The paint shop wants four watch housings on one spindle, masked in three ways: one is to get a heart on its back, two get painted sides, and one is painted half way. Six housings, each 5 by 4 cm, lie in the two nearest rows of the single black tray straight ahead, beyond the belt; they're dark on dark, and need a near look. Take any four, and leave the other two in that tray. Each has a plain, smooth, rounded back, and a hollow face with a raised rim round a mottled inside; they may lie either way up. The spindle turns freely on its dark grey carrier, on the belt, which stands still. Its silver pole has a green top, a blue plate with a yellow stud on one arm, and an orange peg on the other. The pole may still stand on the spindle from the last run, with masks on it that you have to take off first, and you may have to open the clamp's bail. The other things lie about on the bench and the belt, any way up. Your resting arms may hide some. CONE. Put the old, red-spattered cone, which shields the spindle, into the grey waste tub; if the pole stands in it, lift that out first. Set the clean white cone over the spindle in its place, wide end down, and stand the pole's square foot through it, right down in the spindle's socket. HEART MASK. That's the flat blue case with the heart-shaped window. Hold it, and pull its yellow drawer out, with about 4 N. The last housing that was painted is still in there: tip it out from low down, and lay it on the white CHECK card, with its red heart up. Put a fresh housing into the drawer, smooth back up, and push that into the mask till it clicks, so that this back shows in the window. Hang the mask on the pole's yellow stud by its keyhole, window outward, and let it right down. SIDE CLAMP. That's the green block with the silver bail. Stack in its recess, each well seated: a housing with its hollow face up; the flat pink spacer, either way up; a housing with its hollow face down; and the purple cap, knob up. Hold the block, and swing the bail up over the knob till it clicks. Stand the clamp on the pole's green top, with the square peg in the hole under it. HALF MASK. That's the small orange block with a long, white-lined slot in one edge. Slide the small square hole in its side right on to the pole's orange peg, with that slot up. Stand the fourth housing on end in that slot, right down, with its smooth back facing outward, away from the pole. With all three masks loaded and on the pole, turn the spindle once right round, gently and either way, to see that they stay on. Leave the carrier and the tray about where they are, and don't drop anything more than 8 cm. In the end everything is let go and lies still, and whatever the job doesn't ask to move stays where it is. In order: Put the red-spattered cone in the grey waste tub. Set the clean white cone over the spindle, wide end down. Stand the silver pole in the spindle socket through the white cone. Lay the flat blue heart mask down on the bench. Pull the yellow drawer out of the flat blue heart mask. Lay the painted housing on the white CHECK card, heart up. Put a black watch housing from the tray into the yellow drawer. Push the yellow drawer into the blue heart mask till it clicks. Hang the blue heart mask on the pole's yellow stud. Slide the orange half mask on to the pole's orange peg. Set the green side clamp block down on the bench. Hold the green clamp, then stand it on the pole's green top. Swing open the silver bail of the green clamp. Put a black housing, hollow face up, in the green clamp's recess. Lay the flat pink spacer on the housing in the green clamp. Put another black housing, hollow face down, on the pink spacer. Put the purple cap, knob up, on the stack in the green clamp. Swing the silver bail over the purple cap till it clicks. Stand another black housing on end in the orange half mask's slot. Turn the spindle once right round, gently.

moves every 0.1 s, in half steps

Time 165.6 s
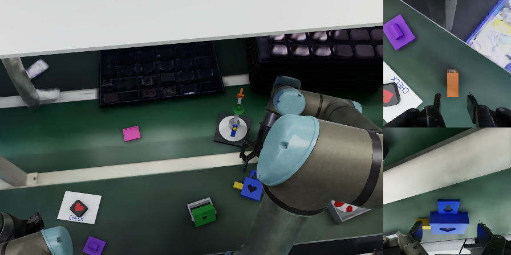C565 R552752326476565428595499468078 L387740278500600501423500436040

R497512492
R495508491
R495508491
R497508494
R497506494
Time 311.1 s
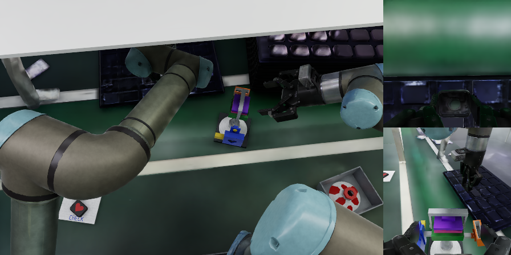C565 R548698369423560520523497597086 L479739409500600500401500486048

L500496502
hold
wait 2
L500494498502498498490
L499480494507496493490
L496460487514492488490
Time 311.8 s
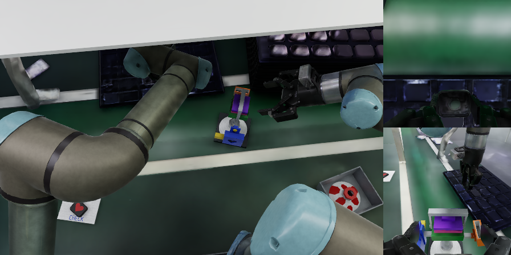C565 R548698369423560520523497597086 L479737409502600503401503485048

L492440481521490481490
L489424472527486477490
L485410460530484472490
L481400447532484468490
L476396434533486466490
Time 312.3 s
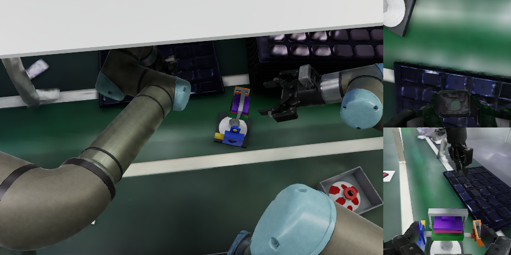C565 R548698369423560520523497597086 L476718400521594526406527477048

L474396424535488466490
L473400414533488466490
L473408410532490468490
L475422412528492471490
L478438422523494477490
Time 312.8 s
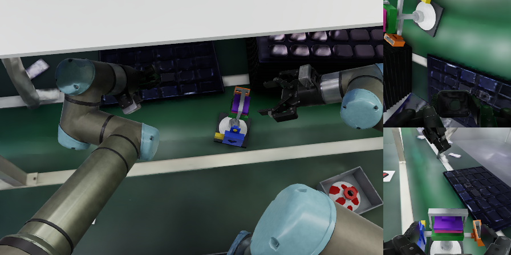C565 R548698369423560520523497597086 L470697381540577550419555481048

L482454437516496482490
L489472460511498489490
L494488481505500495490
L499498496
hold
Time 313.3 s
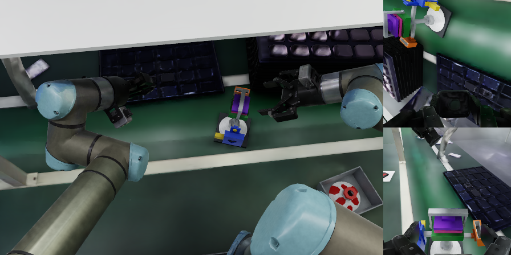C565 R548698369423560520523497597086 L468691374544570555423561484048

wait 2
R491496505502496500500
R466488516505484505500
R428478529511468509500
R388470540516454514500
R355466546520444517500
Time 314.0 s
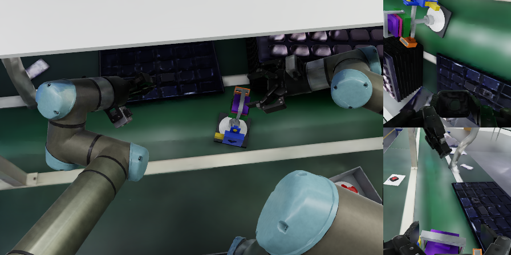C565 R534694374416554507502491600086 L468691374544570555423561484048

R329466544521440521500
R314470536523438525500
R305476523521442527500
R313482510519446525500
R331488498515456522500
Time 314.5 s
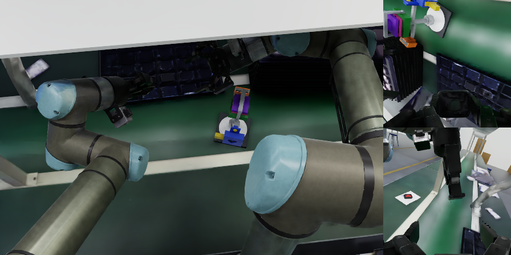C565 R492688380411539475462472588086 L468692374544571555423561484048

R366494493512466518500
R412498493508480513500
R460500497503490506500
R490498499
hold
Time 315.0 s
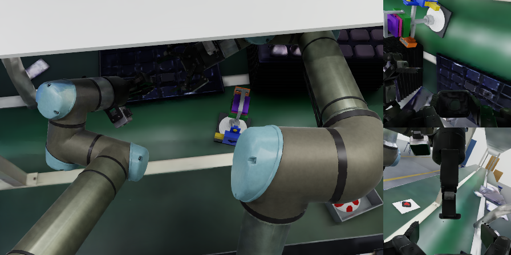C565 R478688379412533465454465582086 L468692374544571555423561484048

hold
hold
hold
R491500495500500500470
R485500492500500500470
R481500491500500500471
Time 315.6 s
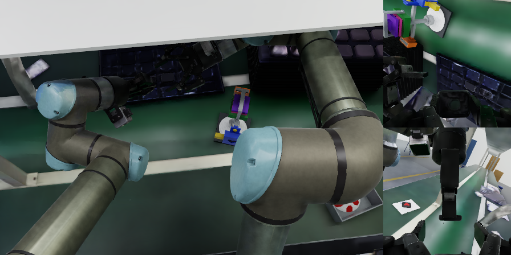C565 R476688378413534465454465581064 L468692374544571555423561484048

R483498494500500500485
R485500494
R487500492
R487502492
R489502494
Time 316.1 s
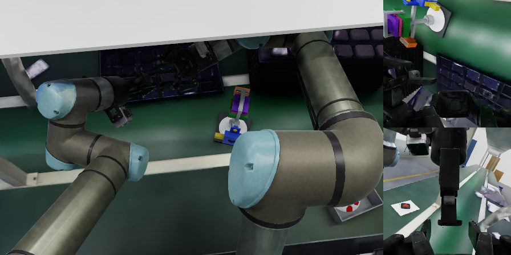C565 R473689377413534465454465582056 L468692374544571555423561484048

R488502496
R490500497
R491500495
R493500495
R493500495
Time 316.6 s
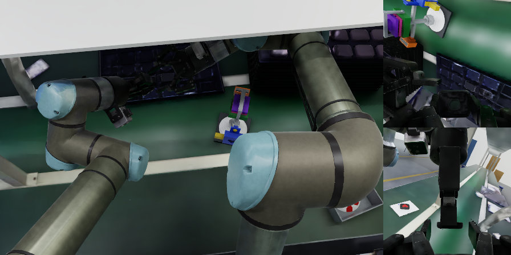C565 R471689376413534465454465582056 L468692374544571555423561484048

R494502497
R494500497
R494500497
R494500497
R494500497
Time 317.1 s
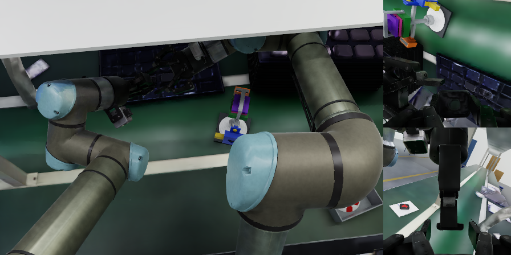C565 R470690376413534465454465582056 L468692374544571555423561484048

R494500497
R494500497
R494500497
R494500497
R495500495
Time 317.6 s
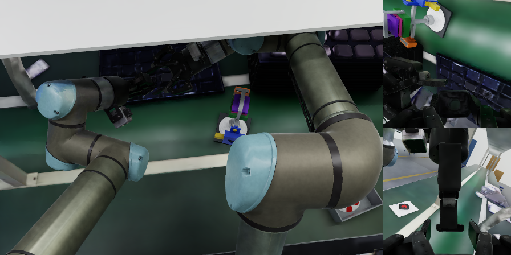C565 R469690375413534465454465582056 L468692374544571555423561484048

R494500497
R496500498
hold
hold
hold
hold
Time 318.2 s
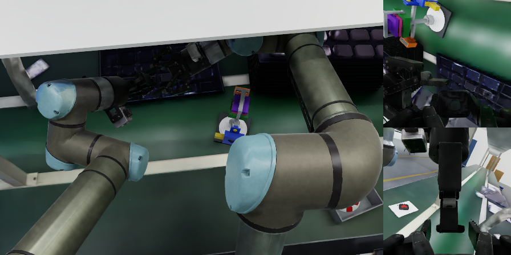C565 R469690375413534465454465582056 L468692374544571555423561484048

R500498500500500500476
R500498500500500500476
R500498500500500500476
R500500500502500500490
R500500500502500500493
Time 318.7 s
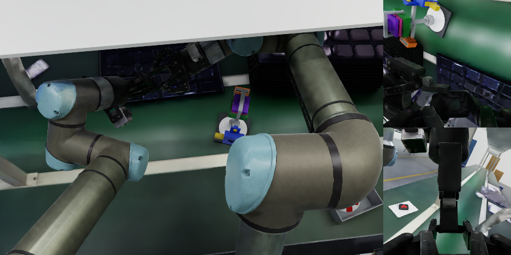C565 R469690375413534465454465581039 L468691374544571555423561484048

R500500500500500500493
R500500500500500500493
hold
hold
L500502500500500502517
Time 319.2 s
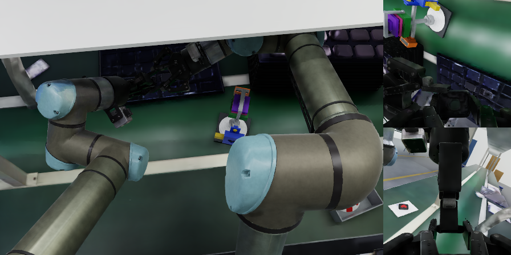C565 R469690375413534465454465581039 L468691374545570555423562484048

L500502500500500502517
L500500500500500500517
L500498500500500500509
L486476482
L472456464
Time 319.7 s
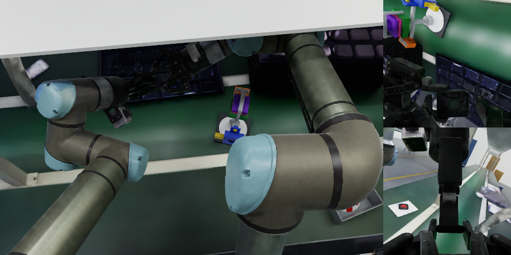C565 R469690375413534465454464581039 L467690373544571555422561483065

L476458469
L490482485
L500502498
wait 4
R504502497502498498490
R513510492507492493490
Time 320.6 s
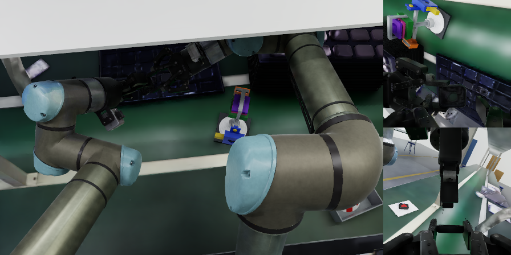C565 R469690375413535465453464581039 L465686370544571555422561483065

R530524486516484484490
R548536486527478475490
R568544491534472468490
R585552497539468463490
R603552511542466457490
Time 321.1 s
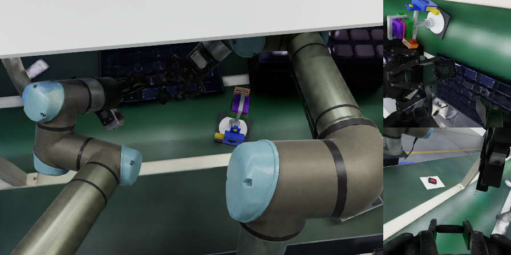C565 R482700372432561460430461560039 L465686370544571555422561483065

R620546526547466452490
R632538541547470448490
R638526554545472447490
R639512562541476447490
R633496566539480449490
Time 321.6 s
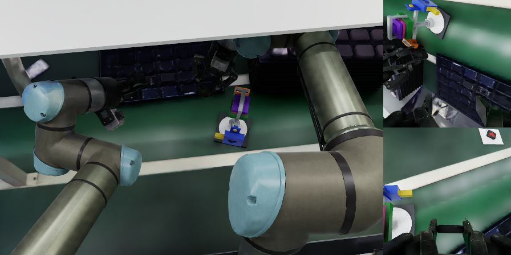C565 R512707383472593476407480529039 L465686370544571555422561484065

R621480564536486454490
R604476554529490461490
R581478541520492470490
R551484527512496481490
R523492513505498491490
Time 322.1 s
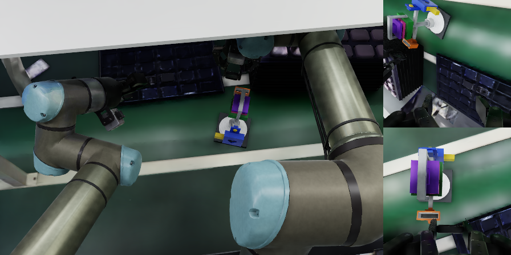C565 R531702393498600493402499520039 L465686370544571555422561484065

R507496505
hold
hold
hold
R519518490
R553550467502502502490
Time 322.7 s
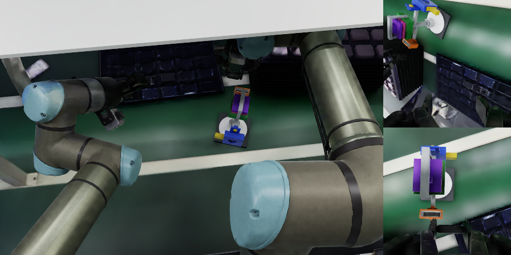C565 R533704392499600494402500520039 L465686370544571555422561484065

R567564452
R545540467
R513510490
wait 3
R500502500
R502504502
R502506502
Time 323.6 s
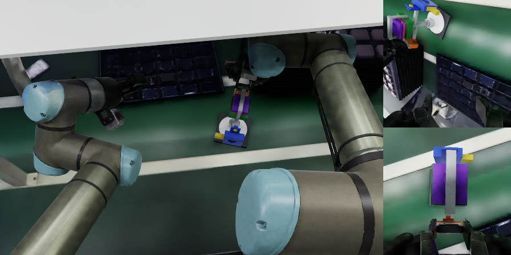C565 R540710387498600495402499521039 L465686370544571555422561484065

R502506502
R500508502
R500510500
R500510502
R500510500
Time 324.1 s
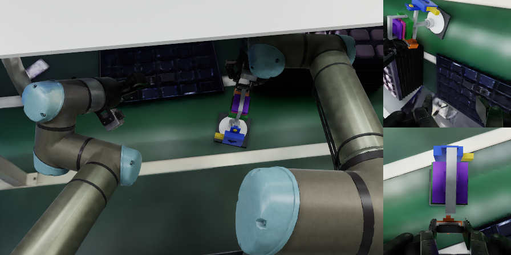C565 R540711387498600495402499521039 L465686370544571555422561484065

R500510502
R500508502
R500510502
R500510500
R500510500
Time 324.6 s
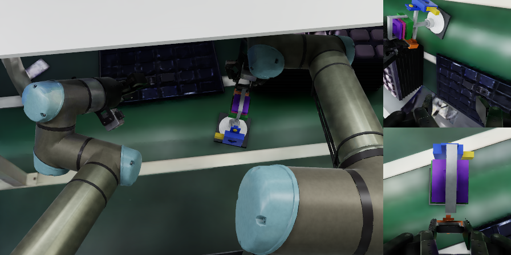C565 R540713388498600495402499521039 L465686370544571555422561484065

R500510500
R500510502
R500510500
R500510500
R500510500
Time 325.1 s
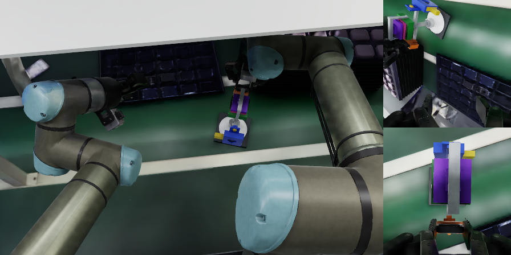C565 R540714388498600495402499521039 L465686370544571555422561484065

R500508500
R500510500
R500510500
R500510500
R500510500
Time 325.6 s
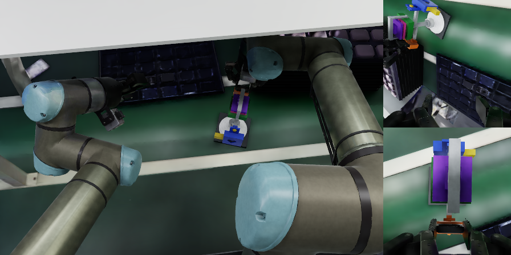C565 R540715388498600495402499521039 L465686370544571555422561484065

R500510500
R500510500
R500510500
R500510500
R500510500
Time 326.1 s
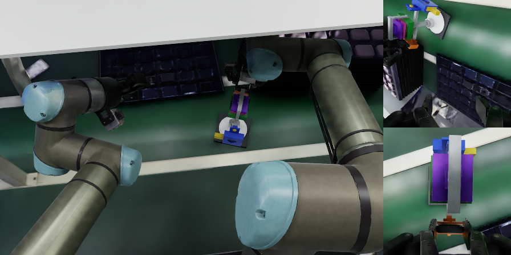C565 R540716388498600495402499521039 L465686370544571555422561484065

R500510500
R500510500
R500510500
R500508498
R500506498
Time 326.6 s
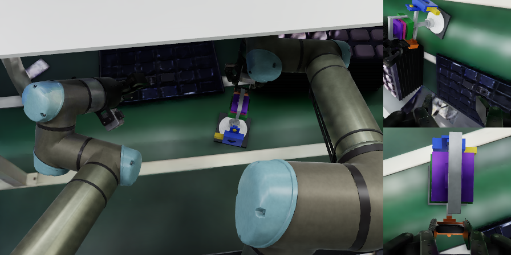C565 R540717388498600495402499521039 L465686370544571555422561484065

R500504498
hold
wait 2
R500502500502500500517
R500502500502500500517
R500500500500500500517
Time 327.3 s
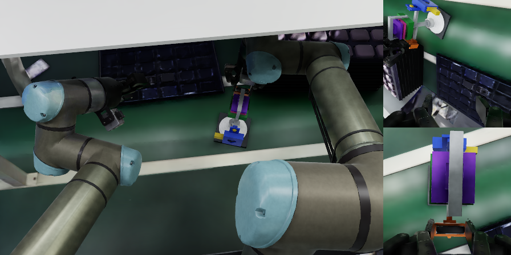C565 R540718388498600495402499521052 L465686370544571555422561484065

R500496502500500500509
R501452504
R503412504
R503420504
R502464502
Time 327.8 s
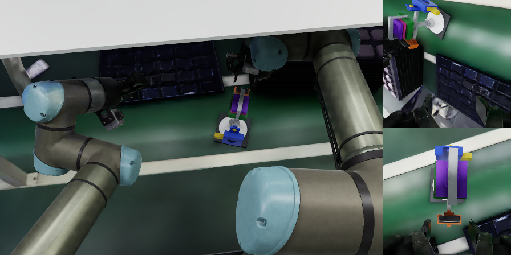C565 R540707389498600495402499521056 L465686370544571555422561484065

hold
hold
L500524502
L498580502
L495628495
L491620491
